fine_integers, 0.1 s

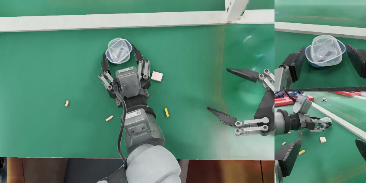R 431 -112 104, 46 85 -27, 88 -47 0, 86. L 542 94 19, 90 27 -35, 30 -96 1, 62. Camera 284 2 699, 23 7 -97, 1 -100 -7
43083,-11178,10449,-18017,-10778,-13732,8568,54213,9368,1877,-24246,-3737,-16868,6234

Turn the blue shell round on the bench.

43092,-11192,10440,-18017,-10784,-13728,8494,54152,9841,2356,-25058,-1828,-17460,4564
